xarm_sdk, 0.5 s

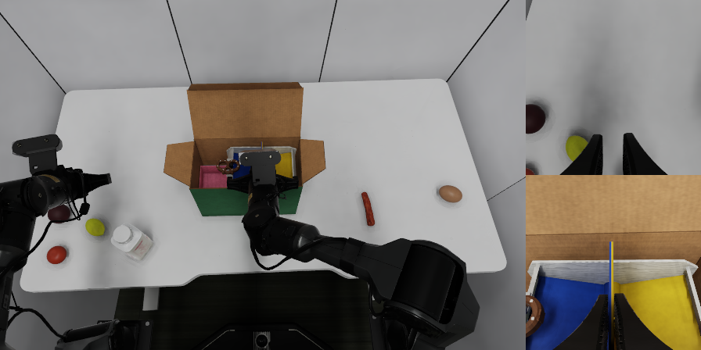R 350 -6 185, 83 1 -55, 0 -100 -1, 3. L 295 362 229, 51 10 -86, 19 -98 0, 12. Camera 1 -1 880, 42 -1 -91, -1 -100 0
right.set_servo_cartesian([350.4, -6.0, 184.9, -178.8, -56.4, -0.9])
right.set_gripper_position(25)
left.set_servo_cartesian([295.1, 362.4, 228.7, 179.8, -31.1, 11.1])
left.set_gripper_position(102)

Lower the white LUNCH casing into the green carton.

right.set_servo_cartesian([353.8, -4.4, 181.8, -180.0, -58.3, 1.2])
right.set_gripper_position(0)
left.set_servo_cartesian([295.1, 362.2, 228.6, 179.7, -31.1, 11.1])
